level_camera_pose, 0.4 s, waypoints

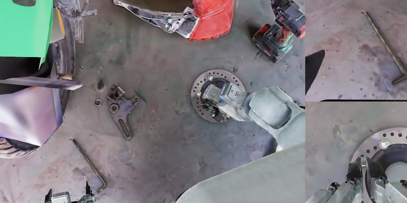R 157 1147 254, -42 88 21, 46 0 89, 7. L -236 1100 12, -14 71 69, 98 0 20, 100. Camera 1201, 0 97 23, 100 0 0
R539787313458588521546500589007 L441775253486571569598500520100

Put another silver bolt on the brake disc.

R543790311459588522548500588000 L441775253486571569598499520101
